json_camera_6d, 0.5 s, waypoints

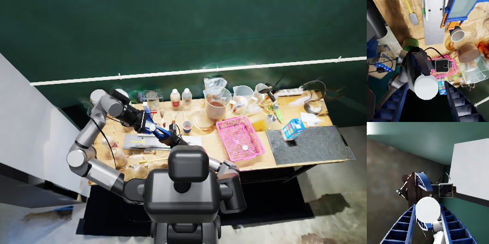R -163 37 1083, -68 -56 -48, -70 28 66, 37. L -174 27 1071, 54 37 75, 4 -91 42, 59. Camera 1344, -2 -51 -86
{"right": {"position": [-0.163, 0.037, 1.083], "rotation": [0.234, -0.780, 0.580, -0.697, 0.282, 0.660], "gripper": 0.037}, "left": {"position": [-0.174, 0.027, 1.071], "rotation": [-0.841, 0.201, 0.503, 0.036, -0.906, 0.422], "gripper": 0.059}}

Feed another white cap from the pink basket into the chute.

{"right": {"position": [-0.163, 0.038, 1.084], "rotation": [0.234, -0.781, 0.579, -0.696, 0.282, 0.661], "gripper": 0.023}, "left": {"position": [-0.174, 0.028, 1.072], "rotation": [-0.841, 0.202, 0.503, 0.034, -0.907, 0.421], "gripper": 0.022}}
